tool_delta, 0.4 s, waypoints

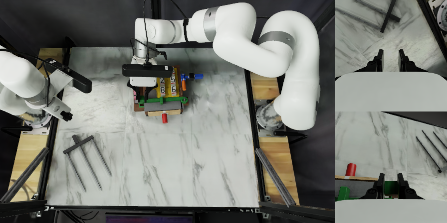R -105 825 346, -10 69 -72, -97 -22 -7, 20. L -366 746 253, 0 100 0, -82 0 57, 26. Camera 991, 0 94 33, 100 0 0

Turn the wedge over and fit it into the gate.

R490497509500500501480 L500501500500500500501
